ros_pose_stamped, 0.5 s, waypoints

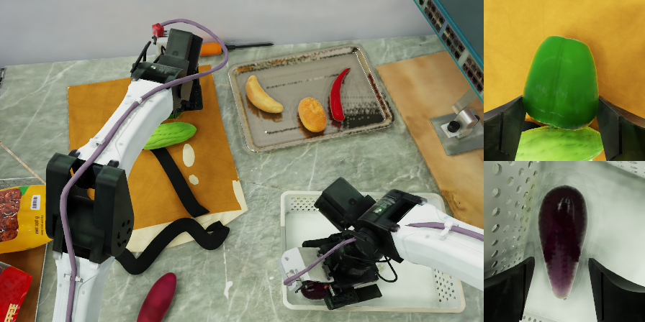R 169 -151 27, -17 27 -95, 97 21 -11, 64. L 568 168 53, 62 27 -74, 17 -96 -21, 77. Camera 21 38 804, 46 -3 -89, -8 -100 -1
right_pose: {position: {x: 0.1688, y: -0.1505, z: 0.0270}, orientation: {x: -0.625, y: -0.764, z: -0.052, w: 0.153}}
right_gripper: {position: 0.0636}
left_pose: {position: {x: 0.5677, y: 0.1681, z: 0.0530}, orientation: {x: -0.932, y: -0.043, z: -0.336, w: 0.130}}
left_gripper: {position: 0.0768}

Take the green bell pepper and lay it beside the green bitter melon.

right_pose: {position: {x: 0.1685, y: -0.1498, z: 0.0260}, orientation: {x: -0.627, y: -0.762, z: -0.054, w: 0.154}}
right_gripper: {position: 0.0631}
left_pose: {position: {x: 0.5679, y: 0.1680, z: 0.0509}, orientation: {x: -0.932, y: -0.043, z: -0.334, w: 0.131}}
left_gripper: {position: 0.0363}
